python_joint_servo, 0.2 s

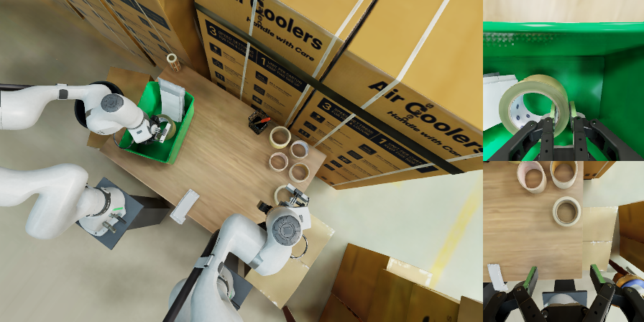R joints -2 -32 -2 -156 -1 130 -1, 378 -331 247, 10 0 -99, 0 -100 0, 85. L joints -77 -44 90 -157 63 138 35, 377 285 80, 4 -12 -99, -96 -26 -1, 21. Camera 329 -215 1201, 15 10 -98, 57 -82 0
right.servo_j([-0.033, -0.565, -0.032, -2.728, -0.014, 2.265, -0.018])
right.gripper.move(0.085)
left.servo_j([-1.337, -0.769, 1.567, -2.736, 1.099, 2.402, 0.615])
left.gripper.move(0.021)

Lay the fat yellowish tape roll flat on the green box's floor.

right.gripper.move(0.086)
left.servo_j([-1.328, -0.744, 1.561, -2.758, 1.105, 2.410, 0.601])
left.gripper.move(0.000)
